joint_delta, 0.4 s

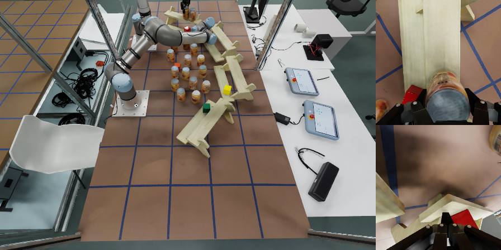R joints 128 -26 45 -114 -43 119, 477 424 61, -43 61 -67, -90 -31 29, 0. L joints -46 -86 -117 -67 90 -106, 405 578 188, 0 0 -100, 50 87 0, 65. Camera 428 -1130 1005, -1 49 -87, 100 0 -1

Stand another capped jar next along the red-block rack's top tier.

R499500503500499499501 L500500504494500500523
